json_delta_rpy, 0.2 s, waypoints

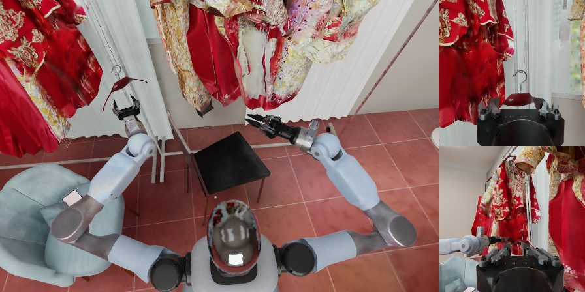R 471 -112 1132, 46 88 11, 88 -47 0, 22. L 701 410 1061, 93 37 -1, 37 -93 0, 70. Camera -161 35 1872, 57 -3 -82, -8 -100 -2

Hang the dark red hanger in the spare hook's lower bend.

{"right": {"position": {"x": 0.0, "y": 0.1, "z": -0.1}}, "left": {"position": {"x": -0.4, "y": 0.6, "z": 2.8}, "rotation": {"roll": -0.2, "pitch": -0.3, "yaw": 0.0}}}
